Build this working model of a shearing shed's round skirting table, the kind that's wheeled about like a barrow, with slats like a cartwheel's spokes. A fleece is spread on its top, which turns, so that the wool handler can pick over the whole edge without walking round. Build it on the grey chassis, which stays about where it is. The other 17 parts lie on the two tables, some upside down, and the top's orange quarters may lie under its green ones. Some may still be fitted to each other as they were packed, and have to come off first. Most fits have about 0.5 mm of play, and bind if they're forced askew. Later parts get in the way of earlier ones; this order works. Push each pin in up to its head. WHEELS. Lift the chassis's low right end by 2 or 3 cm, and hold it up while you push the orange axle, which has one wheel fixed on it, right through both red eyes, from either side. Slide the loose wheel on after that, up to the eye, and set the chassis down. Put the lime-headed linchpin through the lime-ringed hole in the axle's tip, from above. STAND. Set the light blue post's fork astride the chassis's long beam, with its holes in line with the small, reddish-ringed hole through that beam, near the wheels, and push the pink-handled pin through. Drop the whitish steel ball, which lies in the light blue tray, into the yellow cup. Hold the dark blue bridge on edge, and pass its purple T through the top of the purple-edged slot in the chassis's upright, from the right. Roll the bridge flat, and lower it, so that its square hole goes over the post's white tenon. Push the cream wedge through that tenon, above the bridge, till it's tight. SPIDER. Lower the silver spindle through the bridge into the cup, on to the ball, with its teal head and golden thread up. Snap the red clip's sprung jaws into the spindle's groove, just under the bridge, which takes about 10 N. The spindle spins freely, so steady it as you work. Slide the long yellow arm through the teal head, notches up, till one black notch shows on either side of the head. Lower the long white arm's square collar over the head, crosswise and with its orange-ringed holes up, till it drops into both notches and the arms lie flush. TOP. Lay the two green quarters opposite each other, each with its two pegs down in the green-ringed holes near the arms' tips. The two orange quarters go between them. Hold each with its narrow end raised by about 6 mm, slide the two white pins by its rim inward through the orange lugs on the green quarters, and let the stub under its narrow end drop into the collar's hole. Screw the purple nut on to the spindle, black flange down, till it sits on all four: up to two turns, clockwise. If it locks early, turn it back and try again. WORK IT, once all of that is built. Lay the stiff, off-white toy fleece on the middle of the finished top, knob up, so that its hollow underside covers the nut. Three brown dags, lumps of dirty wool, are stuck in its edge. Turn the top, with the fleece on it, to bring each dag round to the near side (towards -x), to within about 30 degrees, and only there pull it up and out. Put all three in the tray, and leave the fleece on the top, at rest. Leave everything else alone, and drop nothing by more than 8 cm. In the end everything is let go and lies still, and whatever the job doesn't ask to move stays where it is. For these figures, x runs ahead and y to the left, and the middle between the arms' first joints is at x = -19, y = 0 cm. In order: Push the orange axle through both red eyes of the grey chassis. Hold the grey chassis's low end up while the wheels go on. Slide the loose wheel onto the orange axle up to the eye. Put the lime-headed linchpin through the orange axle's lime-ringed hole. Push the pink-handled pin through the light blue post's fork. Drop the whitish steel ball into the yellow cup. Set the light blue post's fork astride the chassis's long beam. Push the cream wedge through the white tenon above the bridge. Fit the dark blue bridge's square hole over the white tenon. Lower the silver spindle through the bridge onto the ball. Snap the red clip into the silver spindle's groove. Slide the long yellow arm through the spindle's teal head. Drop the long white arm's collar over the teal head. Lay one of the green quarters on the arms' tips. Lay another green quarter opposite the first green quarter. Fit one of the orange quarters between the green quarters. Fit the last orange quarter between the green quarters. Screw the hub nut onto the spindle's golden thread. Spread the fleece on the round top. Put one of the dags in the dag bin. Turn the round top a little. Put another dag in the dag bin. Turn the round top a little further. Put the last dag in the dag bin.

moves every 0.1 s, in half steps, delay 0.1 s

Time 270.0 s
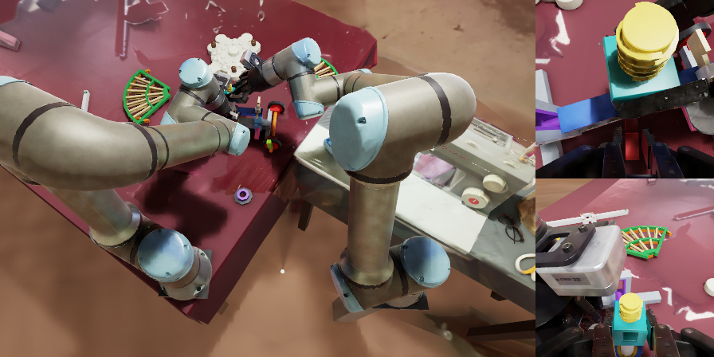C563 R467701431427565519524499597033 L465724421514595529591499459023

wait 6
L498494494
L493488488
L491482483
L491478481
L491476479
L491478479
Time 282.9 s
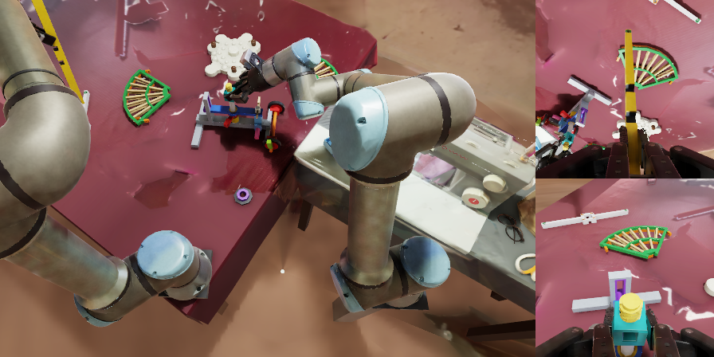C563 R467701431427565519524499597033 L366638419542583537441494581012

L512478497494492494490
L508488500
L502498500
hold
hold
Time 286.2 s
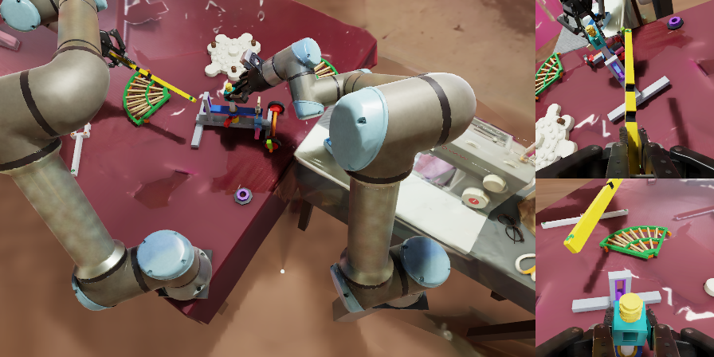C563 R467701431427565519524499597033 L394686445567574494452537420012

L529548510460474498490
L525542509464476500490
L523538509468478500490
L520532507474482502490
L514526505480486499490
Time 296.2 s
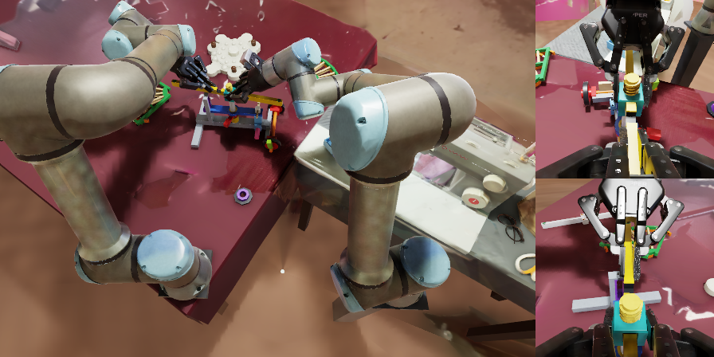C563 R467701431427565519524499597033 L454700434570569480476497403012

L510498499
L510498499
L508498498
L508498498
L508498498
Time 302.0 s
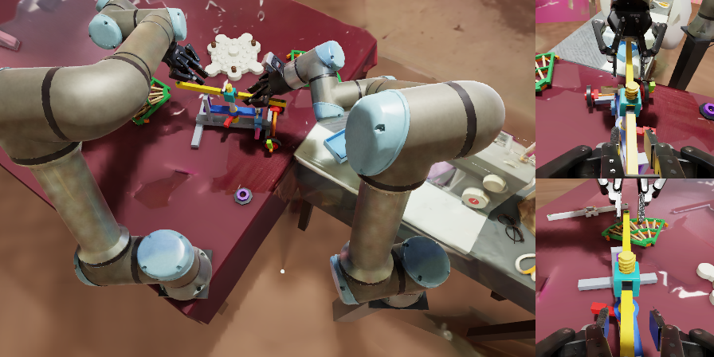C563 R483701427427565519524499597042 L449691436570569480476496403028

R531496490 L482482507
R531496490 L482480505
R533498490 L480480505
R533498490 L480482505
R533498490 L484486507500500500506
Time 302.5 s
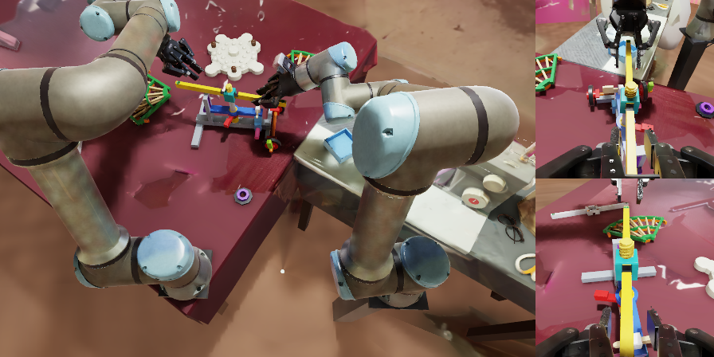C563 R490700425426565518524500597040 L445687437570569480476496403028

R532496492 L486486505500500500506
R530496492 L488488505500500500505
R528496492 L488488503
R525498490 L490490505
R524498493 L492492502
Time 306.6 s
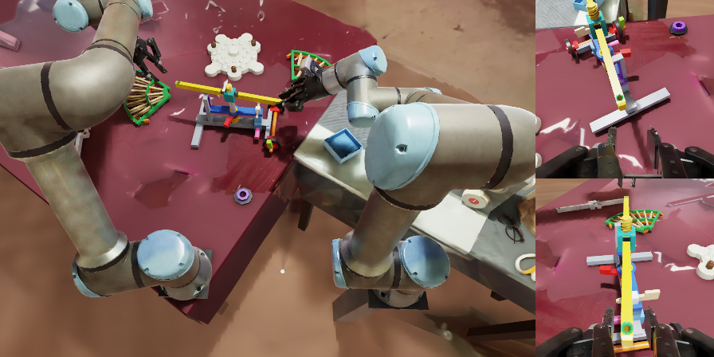C563 R507699421426565518524500597034 L409698445551584481446514417034

L324568510523550525500
L320566505519552523500
L318562499515552523500
L321556492511552523500
L329550486507550522500
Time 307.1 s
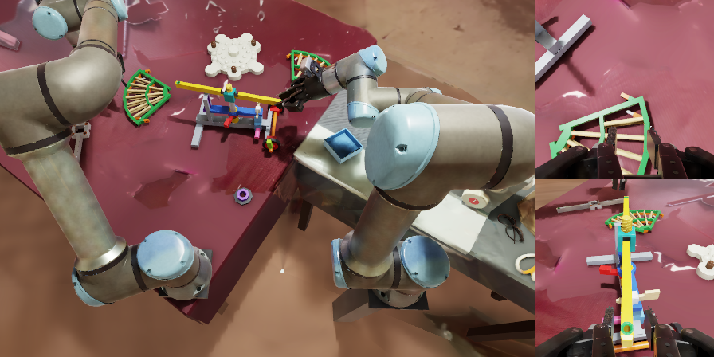C563 R507699421426565518524500597034 L369712446526594479416512447034

L341542481503546518500
L354536479499540516500
L375530479499536514500
L399524480497530512500
L425518484496522508500
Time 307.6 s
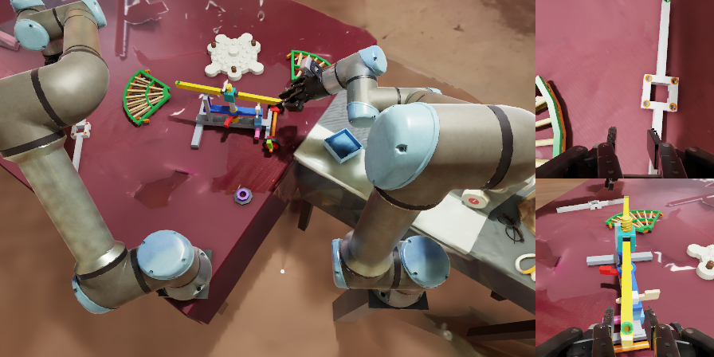C563 R507699421426565518524500597034 L335721442506597476402500478034

L453510491498512504500
L480506495
L496502498
L500502500
hold
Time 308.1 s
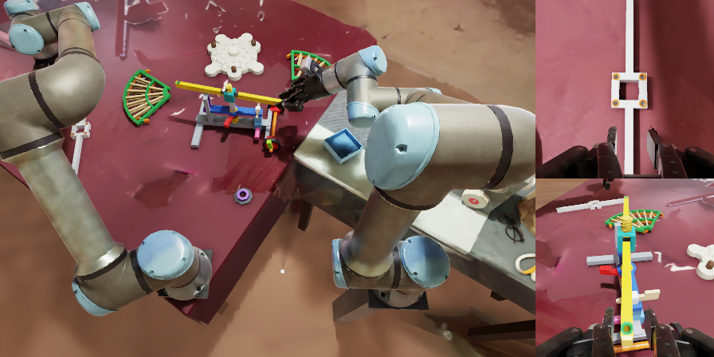C563 R507699421426565518524500597034 L327723440501597475401497486034

hold
R498502500 L502510498
L502520496
R496504500 L502530492
R496504500 L499532490
R496504500 L499534490
R496504500 L499534490498500498500
R496504500 L500532492
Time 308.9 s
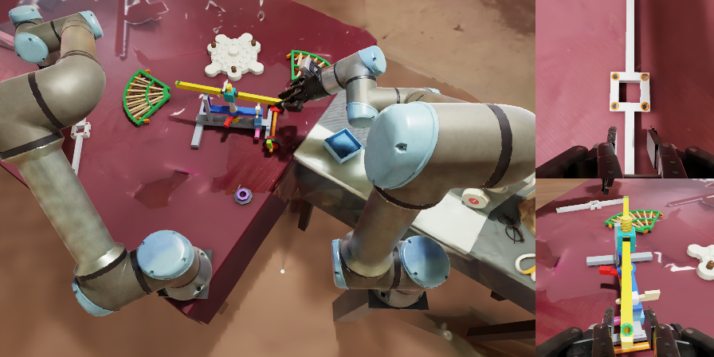C563 R507700421426565518524500597034 L327729439501597475401497486034

R496504500 L501532490
R498504500 L501534490
R498504500 L501534490
R498504500 L499534490
R498504500 L500522494
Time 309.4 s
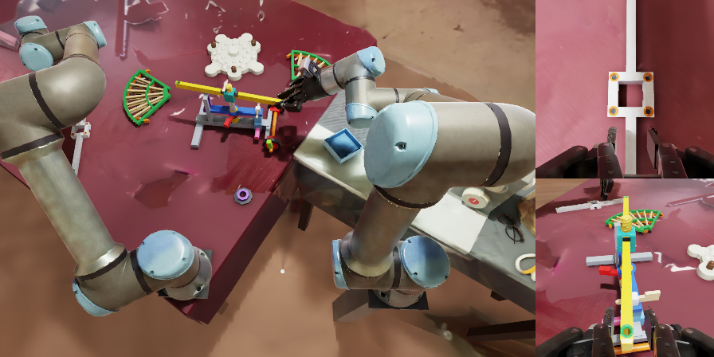C563 R506700421426565518524500597034 L327736437502597474401498486034

L502524492
L502526494
L502524492
R500500500500500500466 L500516496
R500500500500500500466 L500510496
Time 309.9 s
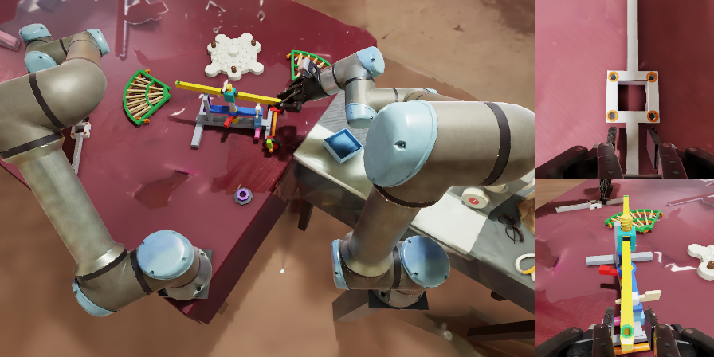C563 R506700421426565518524500597034 L327741435502596474401498486034

R500500500500500500468 L500508498500500498466
R500500500500500500484 L500504498500500498466
R500500500500500500487 L500502500500500498467
R500500500500500500487 L500500500500500500482
R500500500500500500487 L500500500500500500487
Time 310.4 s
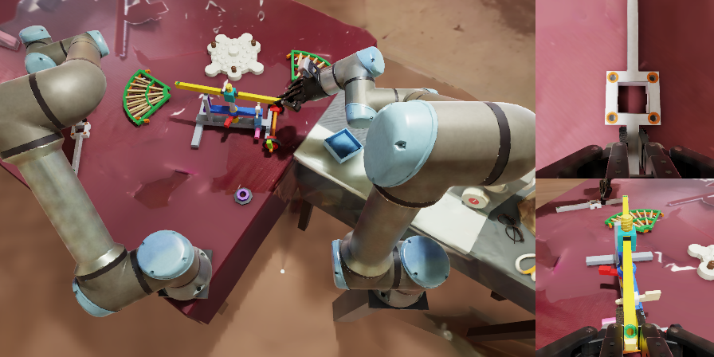C563 R506700421426565518524500597013 L327742435502596474401499486013

L500500500500500500487
L500500500500500500487
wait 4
L500496500
L500492500
L500482500
L500472502
L500468502
L500474502
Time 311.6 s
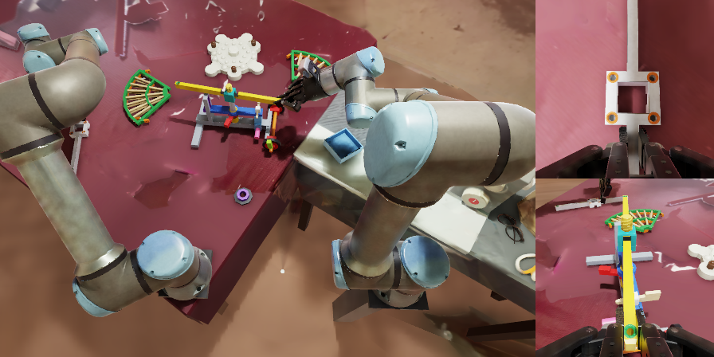C563 R506700421426565518524500597013 L328740435503596473401499486013

L500476502
L500476502
L500476502
L500478502
L498480502
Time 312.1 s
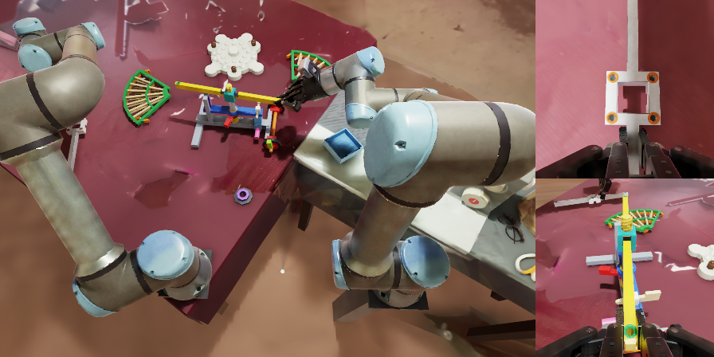C563 R506700421426565518524500597013 L328735435503596473401499486013

L500480502
L500482502
L500484502
L498486502
L500486502
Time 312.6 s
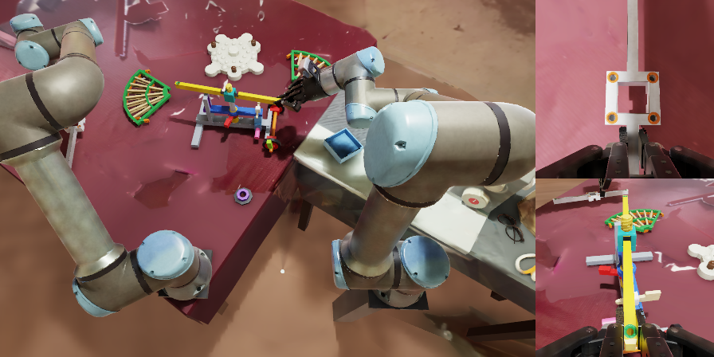C563 R506700421426565518524500597013 L328732435503596473401499486013

L500488500
L500488502
L500490502
L500490502
L500490500
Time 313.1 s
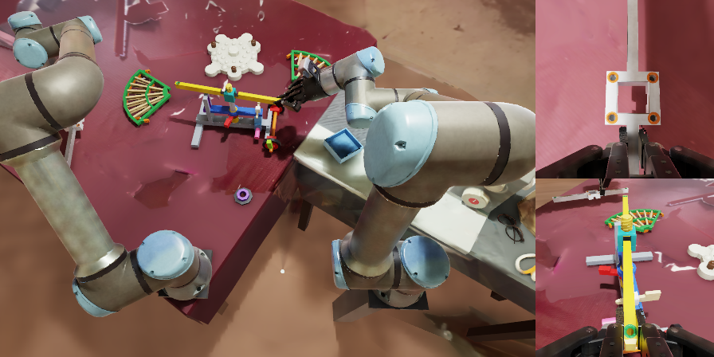C563 R506700421426565518524500597013 L327730435503596474401499486013

L500490500
L500490502
L498490502
L498490502
L500490502
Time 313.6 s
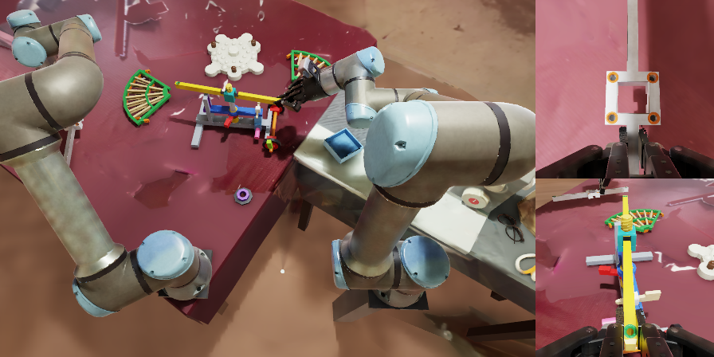C563 R506700421426565518524500597013 L327729435503596473401499486013

L500490500
L500490502
L500490502
L500492502
L500494500
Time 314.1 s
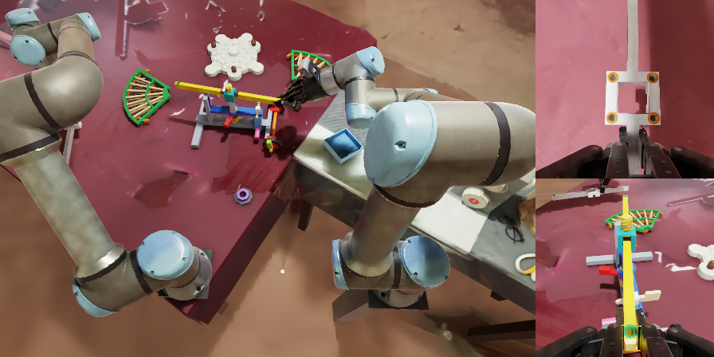C563 R506700421426565518524500597013 L328728435503596473401499486013

L500494502
L500496502
hold
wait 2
L531478512500502500490
L616426535500508500490
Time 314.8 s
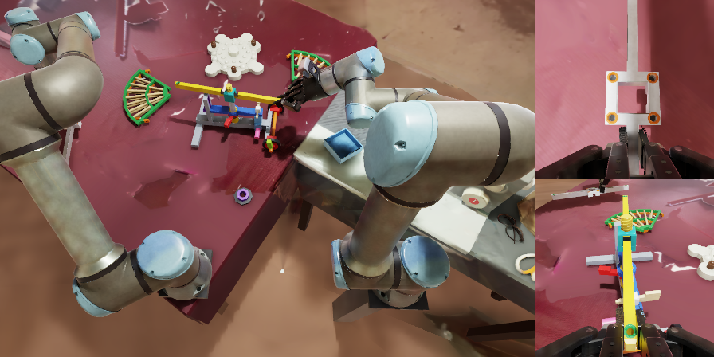C563 R506700421426565518524500597013 L328727435502596474401499486013

L725360551502516498490
L683390537502514498490
L713374517502516498490
L734370492500518498490
L710382490500516498490
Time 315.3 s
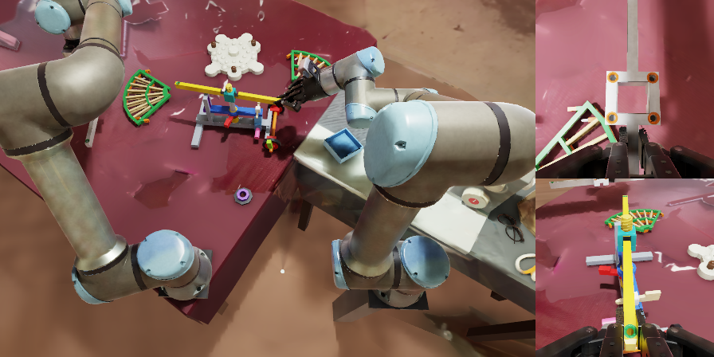C563 R506700421426565518524500597013 L367703442501597475400500496013

L661410473500512500490
L605446474500508500490
L591452477500508500490
L522490493
hold
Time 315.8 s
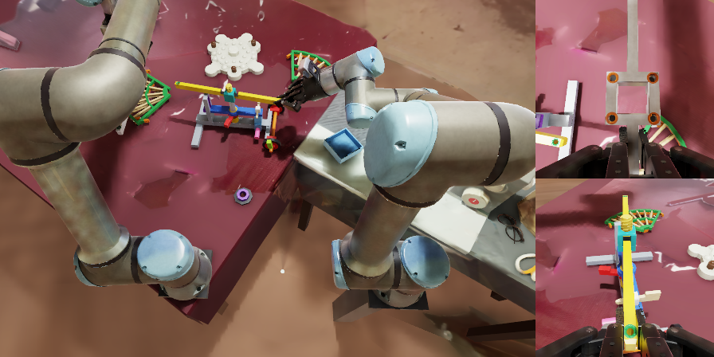C563 R506700421426565518524500597013 L399685438499597475400500505013

hold
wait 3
L531502508
L610500528500508500490
L719500541502516498490
L801500536502524498490
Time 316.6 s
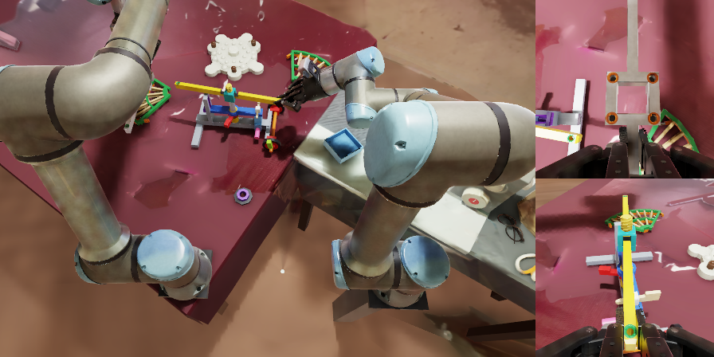C563 R506700421426565518524500597013 L410685441498597475400500508013

L711500516502516498490
L708500496500516498490
L693500481500514498490
L705500476500514498490
L595500484500506500490
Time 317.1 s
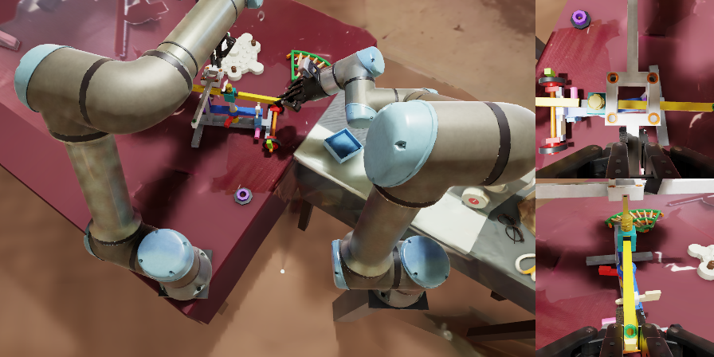C563 R506700421426565518524500597013 L463685442496597476402502522013

L524500495
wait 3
L500502500
L500506500
L500514500
L500518498498498498490
L500520498
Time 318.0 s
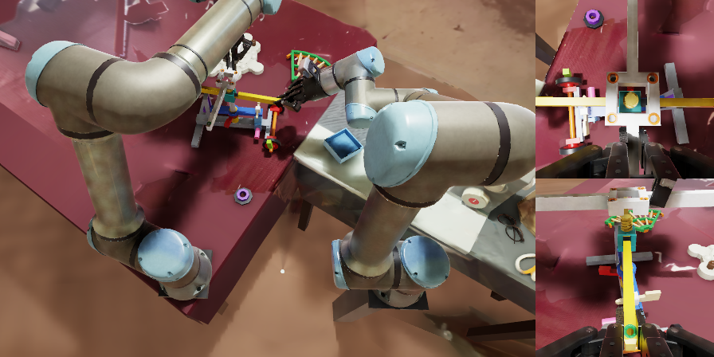C563 R506700421426565518524500597013 L471686441496597476403502523013

L500514498
L500514498
L500512500
L500514500
L500512500
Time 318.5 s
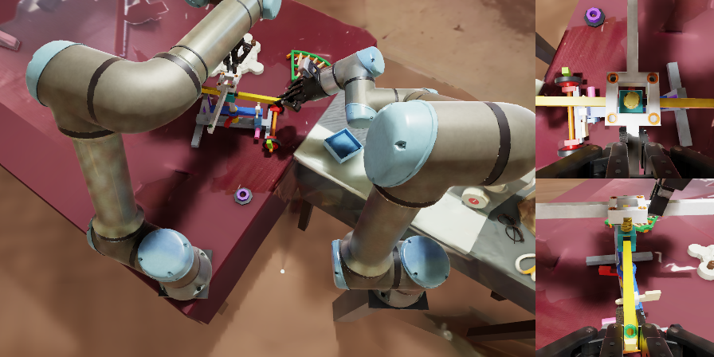C563 R506700421426565518524500597013 L471689441497597475403503523013

L498512498
L498510498
L498510498498498498490
L500508498
L500508500
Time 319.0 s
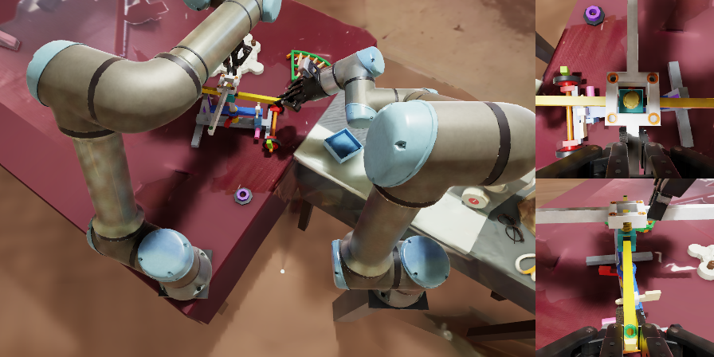C563 R506700421426565518524500597013 L471691441497597475403503522013

L500508500
L500508500
L500508498
L500506498
L500508498
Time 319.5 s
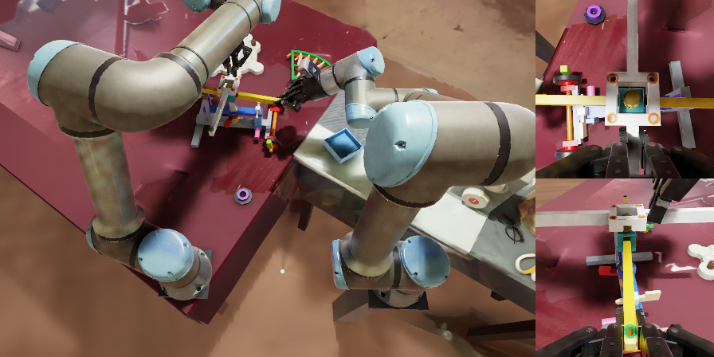C563 R506700421426565518524500597013 L471692441498597475402503522013

L500506500
L500508500
L500506500
L500508498
L500506498
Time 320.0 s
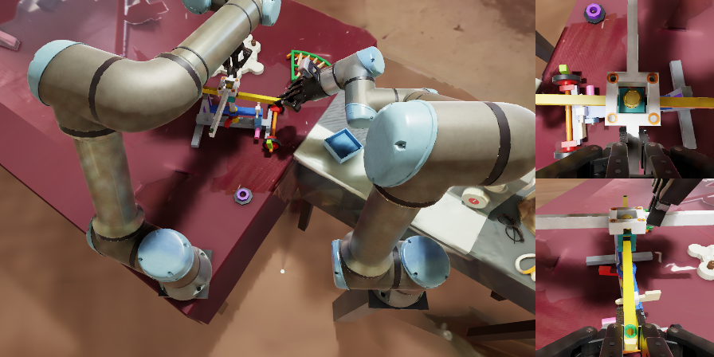C563 R506700421426565518524500597013 L471694441498597475402503522013

L500506498
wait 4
L500504500
L500504500
L500506500
L500506500
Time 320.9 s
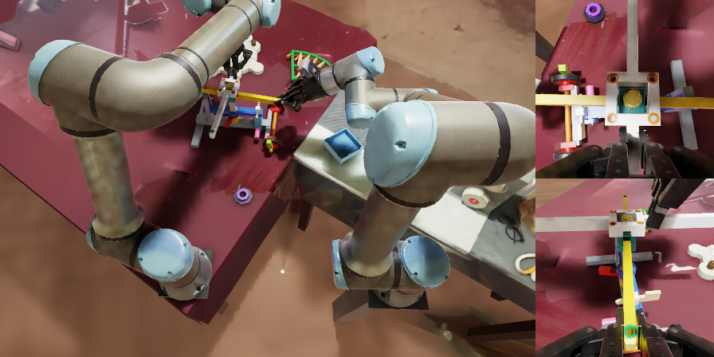C563 R506700421426565518524500597013 L471695441498597474402504522013

L500506500
L500506500
L500506500
L500506500
L500506500
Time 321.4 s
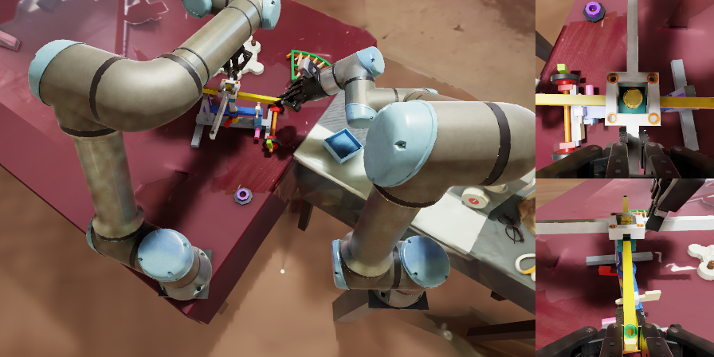C563 R506700421426565518524500597013 L471696441498597474402504522013

L500508500
L500510500
L500510500
L500508500
L500508500
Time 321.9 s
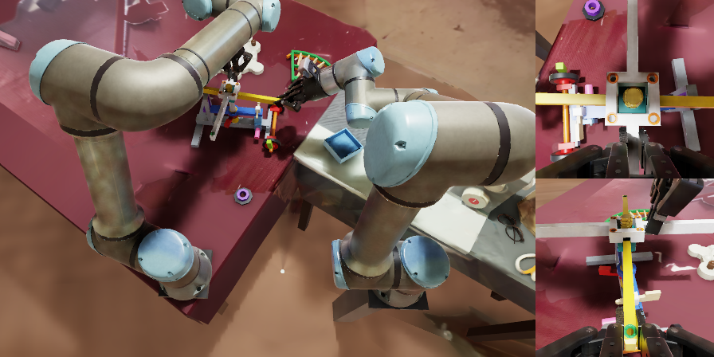C563 R506700421426565518524500597013 L471698441498597474402504522013

L500506500
L500506500
L500506500
L500506500
L500504500
